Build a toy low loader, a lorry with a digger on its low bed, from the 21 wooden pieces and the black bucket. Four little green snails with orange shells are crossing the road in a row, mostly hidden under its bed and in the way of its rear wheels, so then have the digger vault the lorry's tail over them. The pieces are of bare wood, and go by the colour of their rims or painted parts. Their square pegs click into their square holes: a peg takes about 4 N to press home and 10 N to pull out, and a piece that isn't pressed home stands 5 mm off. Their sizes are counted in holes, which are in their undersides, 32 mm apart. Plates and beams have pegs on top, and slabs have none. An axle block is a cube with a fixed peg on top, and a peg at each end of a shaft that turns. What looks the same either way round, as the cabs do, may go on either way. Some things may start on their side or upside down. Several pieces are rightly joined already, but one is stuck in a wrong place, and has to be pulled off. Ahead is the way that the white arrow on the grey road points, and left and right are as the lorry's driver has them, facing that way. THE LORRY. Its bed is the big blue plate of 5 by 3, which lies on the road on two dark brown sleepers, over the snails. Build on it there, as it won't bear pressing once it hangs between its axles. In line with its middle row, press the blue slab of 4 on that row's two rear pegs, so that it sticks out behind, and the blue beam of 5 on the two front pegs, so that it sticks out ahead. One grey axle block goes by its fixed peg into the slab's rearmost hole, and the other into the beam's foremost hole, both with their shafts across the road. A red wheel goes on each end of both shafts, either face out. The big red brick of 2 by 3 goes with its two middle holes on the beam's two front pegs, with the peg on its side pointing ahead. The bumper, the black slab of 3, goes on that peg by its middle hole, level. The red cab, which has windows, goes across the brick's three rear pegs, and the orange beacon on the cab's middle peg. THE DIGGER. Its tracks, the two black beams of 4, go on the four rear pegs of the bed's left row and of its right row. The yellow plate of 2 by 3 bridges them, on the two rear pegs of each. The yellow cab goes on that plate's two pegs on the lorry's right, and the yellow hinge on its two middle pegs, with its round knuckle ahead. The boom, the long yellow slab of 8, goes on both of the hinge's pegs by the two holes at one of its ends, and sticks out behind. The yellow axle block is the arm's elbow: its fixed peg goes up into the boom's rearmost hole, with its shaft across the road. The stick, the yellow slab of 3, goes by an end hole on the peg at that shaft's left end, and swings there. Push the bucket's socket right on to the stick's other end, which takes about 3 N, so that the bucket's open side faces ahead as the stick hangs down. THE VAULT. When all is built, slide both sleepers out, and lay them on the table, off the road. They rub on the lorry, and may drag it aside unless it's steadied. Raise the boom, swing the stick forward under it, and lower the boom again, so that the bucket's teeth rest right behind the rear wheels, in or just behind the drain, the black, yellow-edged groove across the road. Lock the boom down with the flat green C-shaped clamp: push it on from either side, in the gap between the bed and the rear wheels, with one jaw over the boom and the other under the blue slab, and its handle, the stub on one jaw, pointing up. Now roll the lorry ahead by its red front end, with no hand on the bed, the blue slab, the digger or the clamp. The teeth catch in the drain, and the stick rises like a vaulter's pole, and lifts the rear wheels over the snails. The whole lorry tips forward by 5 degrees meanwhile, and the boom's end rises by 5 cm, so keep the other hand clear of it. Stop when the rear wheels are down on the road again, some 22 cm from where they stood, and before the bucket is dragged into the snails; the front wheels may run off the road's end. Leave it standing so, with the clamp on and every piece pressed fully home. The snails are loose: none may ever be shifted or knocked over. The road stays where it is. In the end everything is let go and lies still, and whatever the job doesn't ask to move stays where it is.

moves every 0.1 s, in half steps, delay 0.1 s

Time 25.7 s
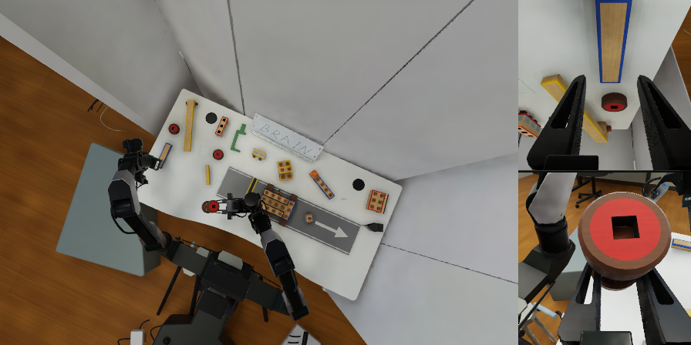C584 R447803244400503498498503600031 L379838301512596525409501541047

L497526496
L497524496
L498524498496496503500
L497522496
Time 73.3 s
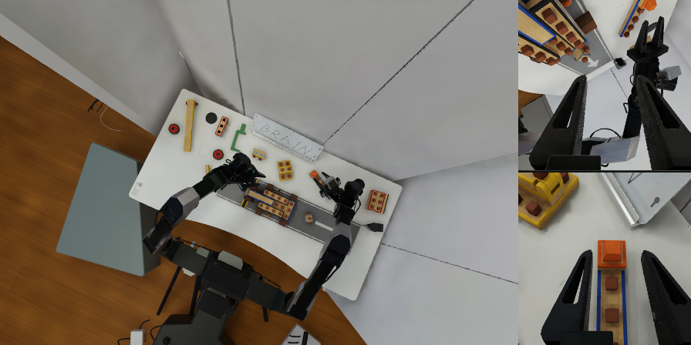C584 R567839279448549569579498561045 L501809272570571492555454570045

R498506500 L502492500
R498508498 L502496500
R498508498
R498506498
R498506500
R498506500
R498506498
R498508498
R498506498
R498506500
R498506500
R498506498
R498508498
R498506498
R498506500
R498506500
R498506498
R498506498
R498506500
R498506500
R498506498
R489526506
R485544515
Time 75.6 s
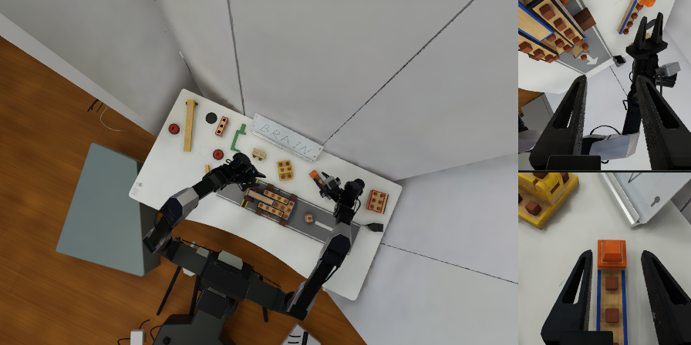C584 R567840280448549570580498561045 L501808272571570492555453569045

R479554517
R480556514
R488542511
R490532510
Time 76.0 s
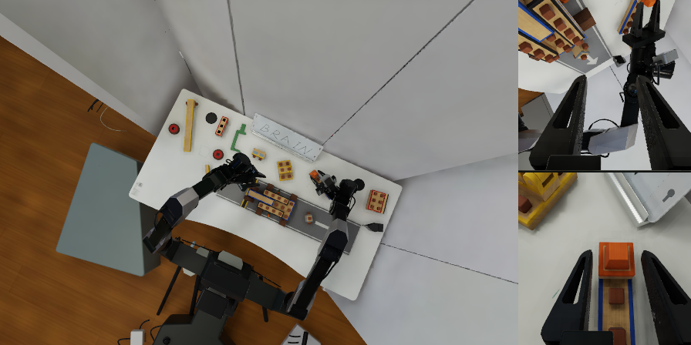C584 R564848283447549569579499561045 L501808272571570492555453569045

R495520505498500498460
R496512503498498498460
R498506500498500500468
R498506500498500500470
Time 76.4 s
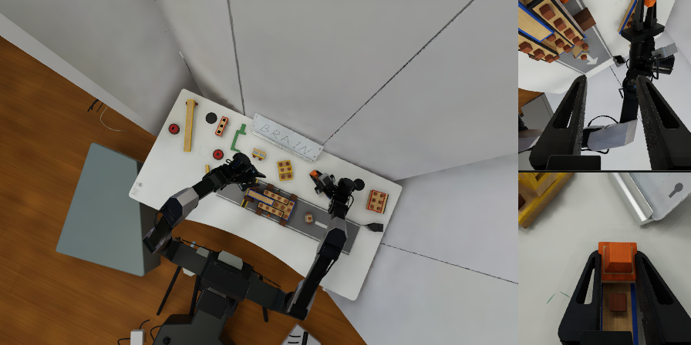C584 R564849284448550569579499561031 L501808272571570492555453569045

R498506500498500500470
R498506498500500500470
R498494498
R498484500
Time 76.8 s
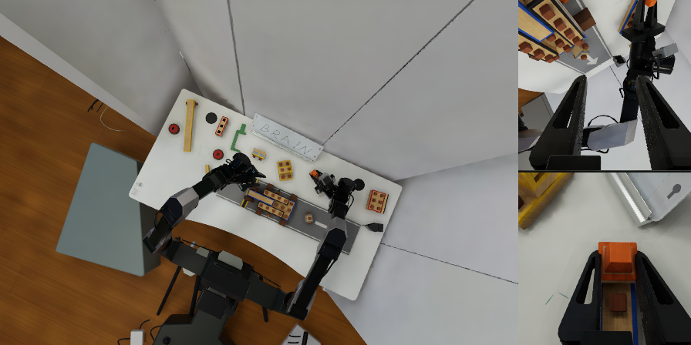C584 R564850284448550569579499561031 L501808272571570492555453569045

R498466500
R500450500
R501458504
R501476504
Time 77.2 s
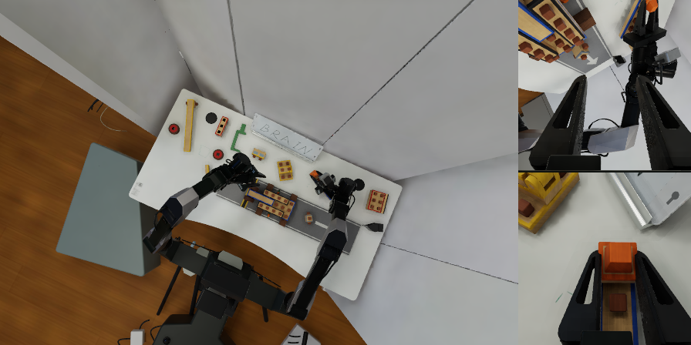C584 R563844283447550568579500561031 L501808272571570492555453569045

R500494502
hold
hold
R485482495504496499490 L514514497
R469462490510494500490 L527528494
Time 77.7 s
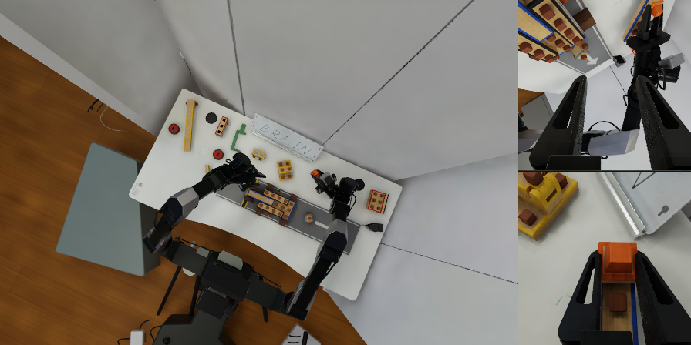C584 R563842283448550569579499561031 L502808272571570492555452569045

R447450482518490498490 L531534494
R434448479524486497490 L527538492
R441460479522488498490 L520530496
R442466477522490498490 L512518498
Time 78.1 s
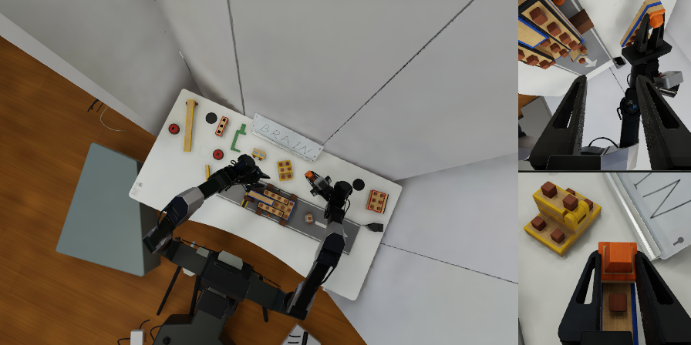C584 R553835280443541571574489566031 L507813271571570492555452569045

R438466474522488498490 L506510499
R440468475518488498490 L502504502
R440464477520488498490
R438464476524488499490
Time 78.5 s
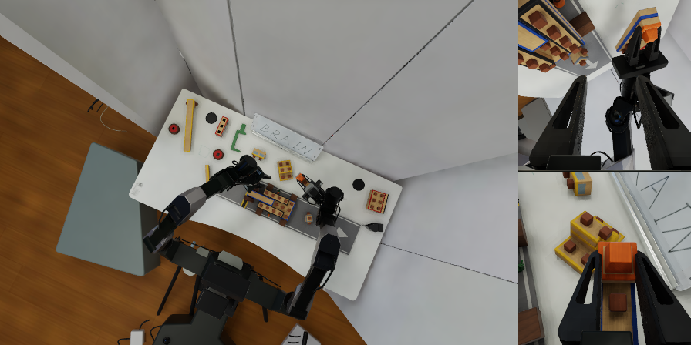C584 R542829276438532572569478569031 L507813271571570491555453569045

R442470477520490500490
R440472475520488498490
R438466476522488498490
R447470478520490498490
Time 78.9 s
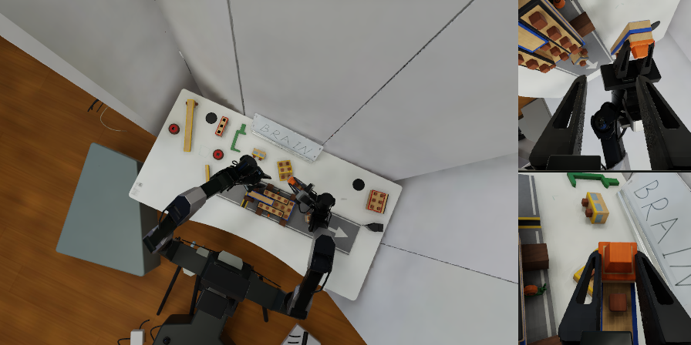C584 R531823272433522571563467570031 L507814271571570491555453569045

R451474481516490499490
R460478482514492499490
R460480484514492499490
R469484488510494500490
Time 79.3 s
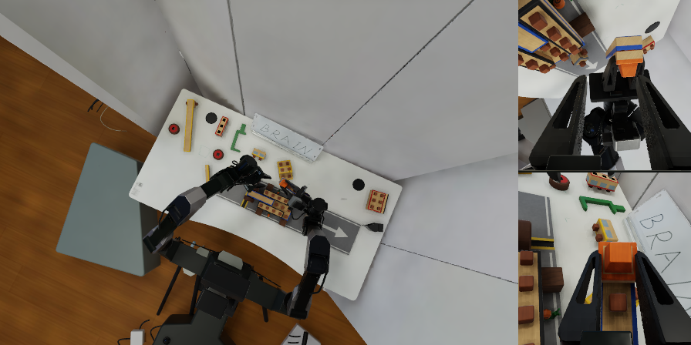C584 R522819269429515569559459569031 L507814271571570492555453569045

R476488491508496498490
R480490492508496498490
R482490491508496498490
R484492493506498499490
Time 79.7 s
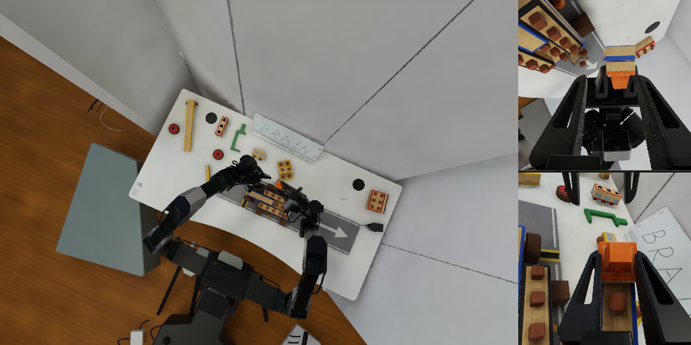C584 R519817268428512568557455569031 L507814271571570492555453569045

R484492493506498499490
R482490493506498499490
R485490495506498499490
R489494496
